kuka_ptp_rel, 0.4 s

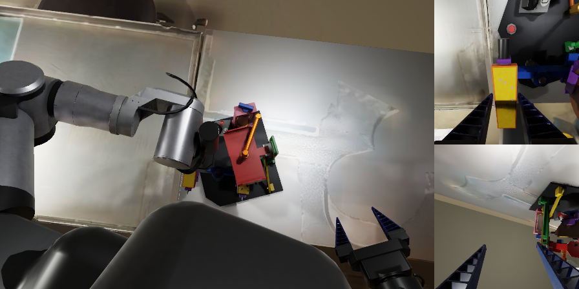R joints 45 -72 4 -127 -36 -6 84, 271 -290 216, 71 36 -60, -59 77 -24, 79. L joints -60 50 -71 -117 64 83 -5, 257 115 147, 0 0 -100, 23 -97 0, 41. Camera 140 -1 973, 23 9 -97, 35 -94 0

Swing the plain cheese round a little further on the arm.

R: GRIP(78.7)
L: PTP_REL {A1 1.13, A2 -1.07, A3 -1.25, A4 2.21, A5 -1.82, A6 -1.58, A7 0.88}
L: GRIP(40.9)
